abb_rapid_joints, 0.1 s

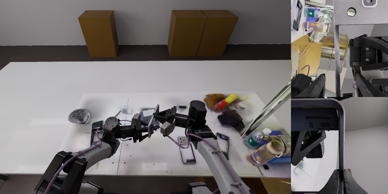R joints 4 64 49 0 -65 -93, 286 -56 327, 34 93 -12, 23 4 97, 5. L joints -22 82 32 54 65 -106, 252 -33 260, 6 -100 3, 22 4 98, 36. Camera -88 -1 843, 69 -1 -72, -2 -100 0
T_ROB_R: MoveAbsJ [4.0,64.4,48.7,-0.1,-64.9,-92.7], vmax, fine, tool0;
T_ROB_R: g_MoveTo 4.6;
T_ROB_L: MoveAbsJ [-21.5,81.7,31.7,54.2,64.8,-106.4], vmax, fine, tool0;
T_ROB_L: g_MoveTo 36.0;

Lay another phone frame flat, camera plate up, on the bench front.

T_ROB_R: g_MoveTo 0.0;
T_ROB_L: MoveAbsJ [-21.5,80.8,30.4,53.8,64.0,-106.4], vmax, fine, tool0;
T_ROB_L: g_MoveTo 35.8;
